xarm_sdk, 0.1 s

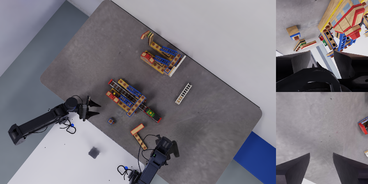R 265 -326 174, 24 -19 -95, 63 78 0, 46. L 196 135 120, 51 -77 -39, 82 30 48, 45. Camera 296 -116 1526, 10 9 -99, 61 -79 -1
right.set_servo_cartesian([264.9, -325.6, 174.4, 179.9, 17.7, 141.1])
right.set_gripper_position(443)
left.set_servo_cartesian([196.0, 134.8, 119.9, 129.0, 51.8, 65.8])
left.set_gripper_position(439)

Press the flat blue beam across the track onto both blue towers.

right.set_servo_cartesian([270.4, -329.9, 181.2, 179.4, 20.5, 140.9])
right.set_gripper_position(435)
left.set_servo_cartesian([190.5, 114.2, 106.1, 141.6, 56.1, 70.5])
left.set_gripper_position(441)
